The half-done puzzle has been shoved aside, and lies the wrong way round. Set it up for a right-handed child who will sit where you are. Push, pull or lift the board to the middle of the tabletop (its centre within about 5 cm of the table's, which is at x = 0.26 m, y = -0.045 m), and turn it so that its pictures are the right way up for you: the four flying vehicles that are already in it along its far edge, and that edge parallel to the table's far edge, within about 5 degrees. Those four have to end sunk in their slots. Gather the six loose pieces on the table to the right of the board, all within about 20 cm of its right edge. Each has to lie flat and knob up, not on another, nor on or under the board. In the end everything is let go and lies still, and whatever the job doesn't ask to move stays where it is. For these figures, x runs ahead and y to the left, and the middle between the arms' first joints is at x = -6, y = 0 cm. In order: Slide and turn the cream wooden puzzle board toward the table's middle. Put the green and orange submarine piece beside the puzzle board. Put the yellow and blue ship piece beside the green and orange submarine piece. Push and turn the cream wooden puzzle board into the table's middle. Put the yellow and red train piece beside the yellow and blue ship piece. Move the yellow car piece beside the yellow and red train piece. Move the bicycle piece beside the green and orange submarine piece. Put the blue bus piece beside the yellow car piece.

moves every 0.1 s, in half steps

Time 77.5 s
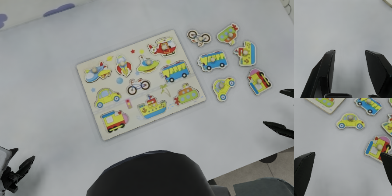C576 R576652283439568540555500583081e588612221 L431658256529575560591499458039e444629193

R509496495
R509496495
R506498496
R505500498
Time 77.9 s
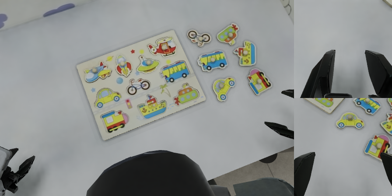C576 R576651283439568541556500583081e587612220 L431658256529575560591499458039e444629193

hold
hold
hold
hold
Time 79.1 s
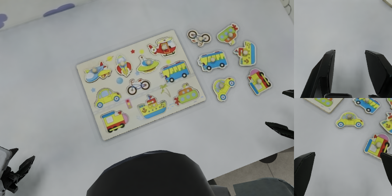C576 R577651283439568541557501582081e587612220 L431658256529575560591499458039e444629193

hold
hold
hold
hold
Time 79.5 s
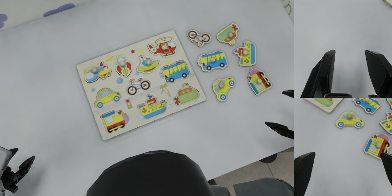C576 R577651283439568541557501582081e587612220 L431658256529575560591499458039e444629193

done
